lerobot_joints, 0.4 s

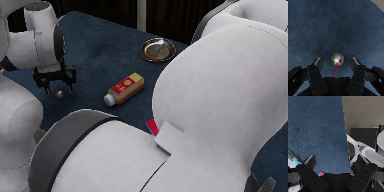R joints -1 -40 -1 -152 -1 111 44, 330 -263 316, -2 -1 -100, -100 1 2, 85. L joints 0 8 22 -165 -26 172 138, 299 409 29, 1 -1 -100, -69 72 -1, 59. Camera -254 -321 924, 56 39 -73, 57 -82 0
{"right_j1.pos": -1.1, "right_j2.pos": -39.9, "right_j3.pos": -0.6, "right_j4.pos": -152.5, "right_j5.pos": -1.1, "right_j6.pos": 111.4, "right_j7.pos": 44.3, "right_grip.pos": 100, "left_j1.pos": 0.3, "left_j2.pos": 7.8, "left_j3.pos": 21.6, "left_j4.pos": -165.0, "left_j5.pos": -25.5, "left_j6.pos": 171.9, "left_j7.pos": 137.9, "left_grip.pos": 69}

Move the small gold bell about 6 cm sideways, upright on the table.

{"right_j1.pos": -1.1, "right_j2.pos": -39.9, "right_j3.pos": -0.6, "right_j4.pos": -152.5, "right_j5.pos": -1.1, "right_j6.pos": 111.4, "right_j7.pos": 44.3, "right_grip.pos": 100, "left_j1.pos": 1.5, "left_j2.pos": 9.2, "left_j3.pos": 20.2, "left_j4.pos": -164.4, "left_j5.pos": -25.5, "left_j6.pos": 172.3, "left_j7.pos": 137.8, "left_grip.pos": 69}
